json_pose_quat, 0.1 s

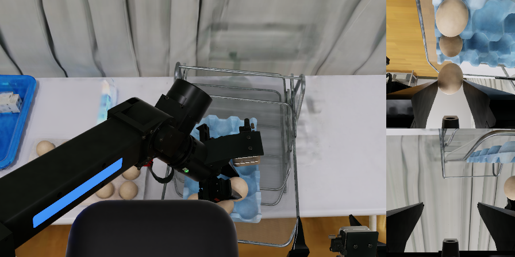R 250 -247 243, 99 2 -12, -2 100 1, 86. L 320 -101 246, -2 -66 -75, 100 1 -3, 40. Camera -7 -5 856, 59 -4 -80, -3 -100 3
{"right": {"position": [0.250, -0.247, 0.243], "rotation": [0.664, -0.004, 0.748, 0.012], "gripper": 0.086}, "left": {"position": [0.320, -0.101, 0.246], "rotation": [0.241, 0.654, 0.668, -0.262], "gripper": 0.040}}

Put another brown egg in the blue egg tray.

{"left": {"position": [0.313, -0.126, 0.235], "rotation": [0.249, 0.657, 0.664, -0.256], "gripper": 0.033}}
